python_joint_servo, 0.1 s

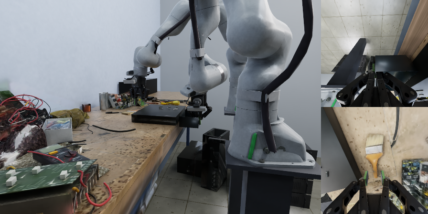R joints 22 30 -15 -117 26 145 -86, 593 -236 49, 2 14 -99, 97 -26 -2, 44. L joints -28 26 -34 -153 -24 191 -125, 202 -81 -2, -1 -30 -96, 100 3 -2, 3. Camera 98 987 275, 27 -94 -19, -96 -28 0
right.servo_j([0.381, 0.524, -0.257, -2.041, 0.453, 2.535, -1.507])
right.gripper.move(0.044)
left.servo_j([-0.493, 0.459, -0.601, -2.667, -0.422, 3.336, -2.177])
left.gripper.move(0.003)

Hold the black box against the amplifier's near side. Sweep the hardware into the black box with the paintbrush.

right.servo_j([0.370, 0.549, -0.226, -2.053, 0.469, 2.596, -1.568])
left.servo_j([-0.488, 0.461, -0.601, -2.661, -0.420, 3.343, -2.176])
left.gripper.move(0.000)
